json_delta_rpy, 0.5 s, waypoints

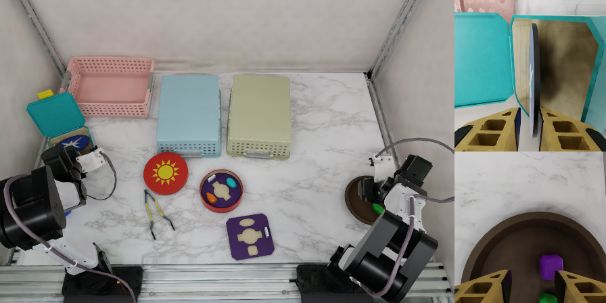R 241 -441 68, 50 -8 -86, 0 -100 10, 35. L 361 453 64, 80 33 -49, -45 -19 -87, 14. Camera -170 -2 969, 51 -2 -86, -1 -100 1

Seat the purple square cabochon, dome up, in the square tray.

{"right": {"position": {"x": 0.1, "y": -0.1, "z": 0.1}, "rotation": {"roll": 0.0, "pitch": -0.1, "yaw": 0.0}, "grip": 0.37}, "left": {"position": {"x": -29.9, "y": -11.4, "z": 26.5}, "rotation": {"roll": 2.1, "pitch": -3.9, "yaw": -0.1}, "grip": 0.14}}
